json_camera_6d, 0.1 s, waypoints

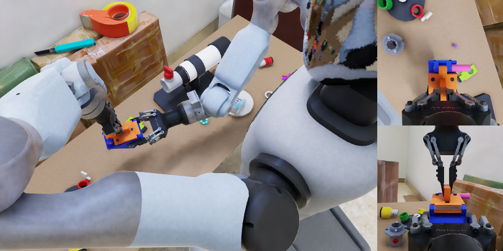R -187 30 916, -93 35 -7, -35 -86 38, 60. L -195 15 877, 18 34 92, -35 -86 38, 12. Camera 1415, 0 -51 -86
{"right": {"position": [-0.187, 0.030, 0.916], "rotation": [-0.075, -0.380, -0.922, -0.349, -0.856, 0.382], "gripper": 0.060}, "left": {"position": [-0.195, 0.015, 0.877], "rotation": [-0.920, 0.390, 0.033, -0.350, -0.856, 0.380], "gripper": 0.012}}

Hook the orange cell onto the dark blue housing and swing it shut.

{"right": {"position": [-0.187, 0.030, 0.914], "rotation": [-0.073, -0.379, -0.922, -0.350, -0.856, 0.380], "gripper": 0.019}, "left": {"position": [-0.195, 0.015, 0.877], "rotation": [-0.919, 0.392, 0.037, -0.350, -0.857, 0.380], "gripper": 0.021}}
